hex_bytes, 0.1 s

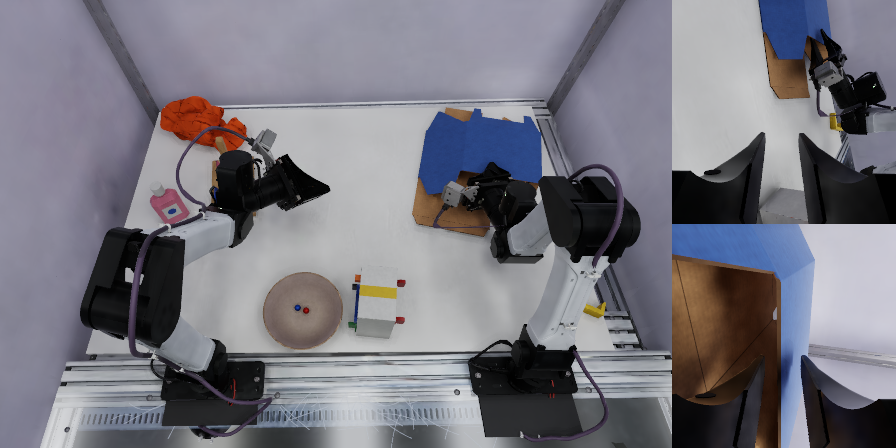R 358 794 607, -18 22 96, 5 -97 23, 27. L -48 699 495, 77 27 58, 48 -84 -26, 27. Camera 855, -2 86 50, 100 2 0

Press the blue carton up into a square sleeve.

8027FE7F9800800800B14800800800800800800AB4
